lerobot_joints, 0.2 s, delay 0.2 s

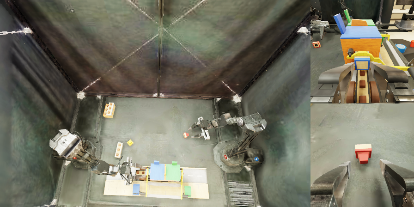R joints -73 9 63 83 62 -160, 145 -226 38, -21 85 -49, 97 24 0, 48. L joints -33 5 59 142 55 -164, -121 74 113, -2 -97 -23, -100 2 0, 30. Camera -224 7 1240, 44 1 -90, 3 -100 0
{"right_j1.pos": -73.4, "right_j2.pos": 9.3, "right_j3.pos": 62.6, "right_j4.pos": 83.3, "right_j5.pos": 62.0, "right_j6.pos": -159.6, "right_grip.pos": 88, "left_j1.pos": -32.9, "left_j2.pos": 5.0, "left_j3.pos": 59.1, "left_j4.pos": 141.9, "left_j5.pos": 55.0, "left_j6.pos": -164.2, "left_grip.pos": 56}

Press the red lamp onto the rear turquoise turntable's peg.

{"right_j1.pos": -66.0, "right_j2.pos": 14.1, "right_j3.pos": 62.2, "right_j4.pos": 92.2, "right_j5.pos": 59.6, "right_j6.pos": -162.8, "right_grip.pos": 90, "left_j1.pos": -32.6, "left_j2.pos": 5.2, "left_j3.pos": 59.1, "left_j4.pos": 142.0, "left_j5.pos": 54.8, "left_j6.pos": -164.0, "left_grip.pos": 0}
